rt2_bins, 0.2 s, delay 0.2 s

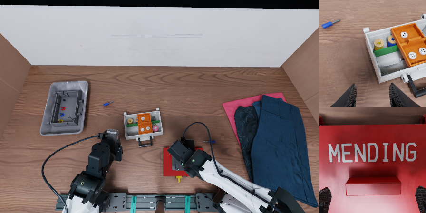R 168 -108 63, 21 -1 -98, 0 -100 1, 83. L 244 201 148, 80 -10 -59, -13 -99 -2, 32. Camera 41 18 876, 45 -1 -89, 0 -100 1

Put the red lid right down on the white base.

0 128 128 126 128 128 128 20 128 128 128 128 128 128 164
